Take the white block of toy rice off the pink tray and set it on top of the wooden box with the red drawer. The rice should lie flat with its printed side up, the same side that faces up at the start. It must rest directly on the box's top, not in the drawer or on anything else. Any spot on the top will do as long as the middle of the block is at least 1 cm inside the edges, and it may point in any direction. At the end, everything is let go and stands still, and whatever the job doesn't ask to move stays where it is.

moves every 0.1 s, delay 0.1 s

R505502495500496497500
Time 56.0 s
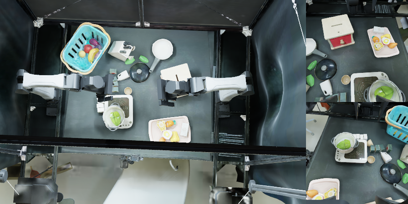C580 R500991340427569495493500600075 L442995346574567496496499400072

R510505489501492494500
R523513475502481488500
R532521462503471482500
R538529453506464479493
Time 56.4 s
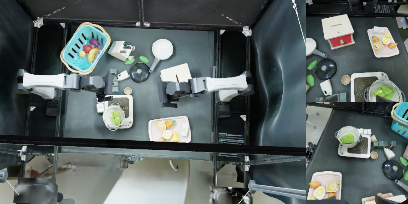C580 R506992337434575490484499599075 L442995346574567496496499400072

R537533450508461478493
R536540453511460478495
R535543457512461479500
R533548463515461480494
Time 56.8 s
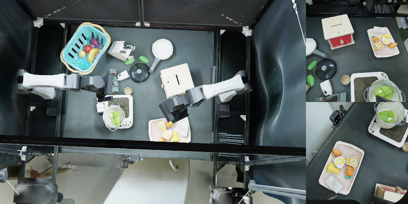C580 R519999321460589476447499585062 L442995346574567496496499400072

R534554468518461480500
R532562476521462480494
R529565485524463482500
R521559495523468486500
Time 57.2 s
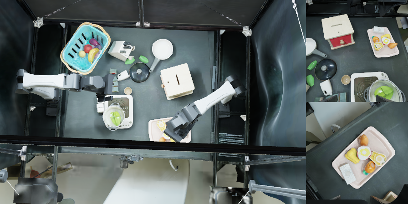C580 R529999308487597480417500556053 L442995346574567496496499400072

R514552502521472490500
R507539507516479494500
R505530509513484495500
R505520509510490496500
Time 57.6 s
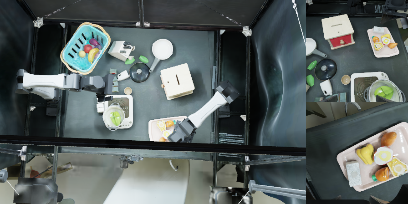C580 R532999306498600494405500532053 L442995346574567496496499400072

R505516508508494496500
R506514507506496496500
R506514507506497496500
R507513507505498496500
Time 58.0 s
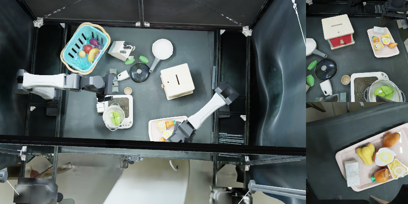C580 R532999307499600497404499527053 L442995346574567496496499400072

R507513507505498496500
R506511505504498497500
R503506503503499498500
R501503501
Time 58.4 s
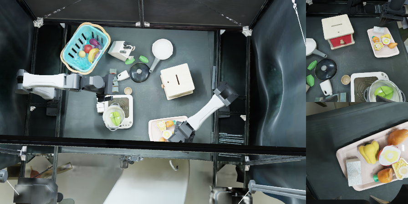C580 R533999308502600501403501525053 L442995346574567496496499400072

hold
hold
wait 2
R498512497497497489500
R495524495495494479500
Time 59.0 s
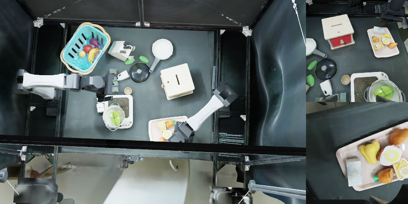C580 R533999308503600502403502525053 L442995346574567496496499400072

R497530493494495481500
R498527492492497490500
R501519491492499497500
R505519495495500498500
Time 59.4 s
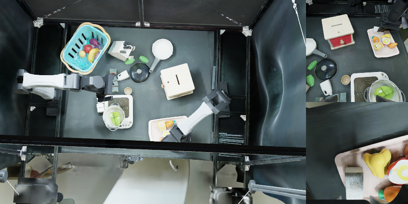C580 R533999307518598501403517520053 L442995346574567496496499400072

R506516498497501497500
R505513499498501497500
R504509498498501498500
R503507498
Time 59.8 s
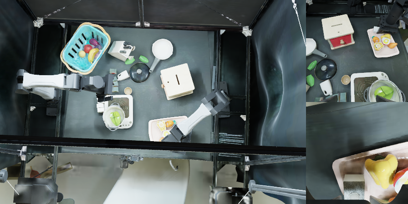C580 R534999307519598500404518519053 L442995346574567496496499400072

R502504498
R502502498
R502501498
R502501498
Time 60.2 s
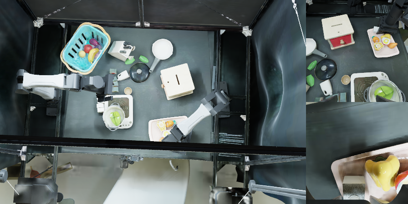C580 R534999307519598500404518519053 L442995346574567496496499400072

R501501498
R501501497
R501500498
hold
hold
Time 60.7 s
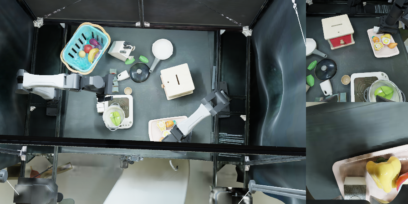C580 R534999307520598499404519519053 L442995346574567496496499400072

hold
hold
R500500500500500500466
R500500500500500500466
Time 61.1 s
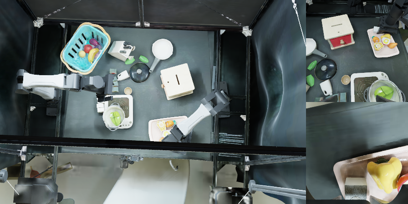C580 R535999306520598498404520519046 L442995346574567496496499400072

R500500500500500500481
R500500500501500500487
R500500500501500500487
R499500500500500500487
R498498500
R498495500
R498486499
R497478498
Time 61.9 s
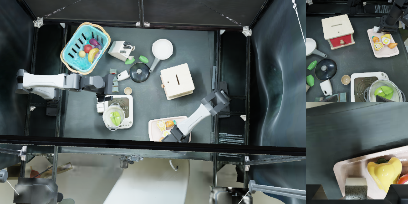C580 R535999307521598498404521519033 L442995346574567496496499400072

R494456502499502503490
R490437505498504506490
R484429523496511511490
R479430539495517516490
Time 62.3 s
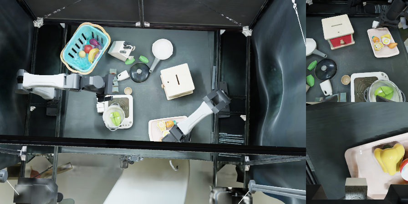C580 R537999310525597501405524522028 L442995346574567496496499400072

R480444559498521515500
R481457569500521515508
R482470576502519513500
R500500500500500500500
